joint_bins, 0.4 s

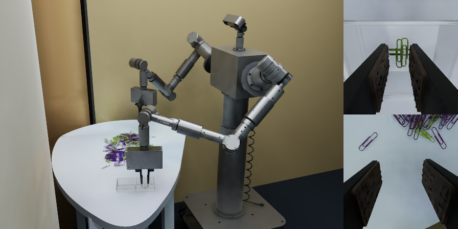R joints 134 -99 -84 -97 19 132 -13, 408 -232 108, 1 0 -100, 64 -77 1, 39. L joints 41 89 -75 -68 -36 103 71, 572 341 25, 1 0 -100, -96 27 -1, 18. Camera 938 1675 839, -32 -88 -34, -94 34 0

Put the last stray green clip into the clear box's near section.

128 128 128 128 128 128 128 130 124 125 125 120 125 140 125 55
